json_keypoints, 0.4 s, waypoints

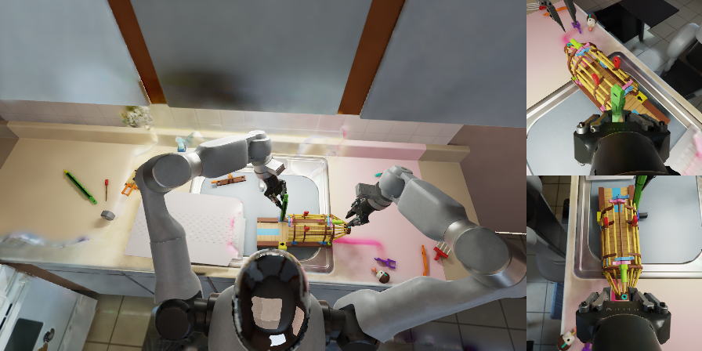R 373 -281 171, -1 26 -96, 100 0 -1, 30. L 422 -45 154, -31 -39 -87, -77 64 -1, 19. Camera -95 11 1228, 52 3 -85, 6 -100 1
{"right": {"points": [373.8, -312.5, 286.7, 347.5, -280.8, 171.2, 397.7, -280.9, 170.7]}, "left": {"points": [459.6, 1.7, 258.3, 407.0, -32.4, 154.2, 436.9, -57.3, 154.5]}}

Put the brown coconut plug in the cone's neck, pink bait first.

{"right": {"points": [337.1, -353.3, 273.9, 313.2, -315.7, 159.7, 362.8, -324.0, 157.6]}, "left": {"points": [459.6, 2.1, 258.3, 414.2, -38.2, 154.3, 429.6, -51.0, 154.4]}}
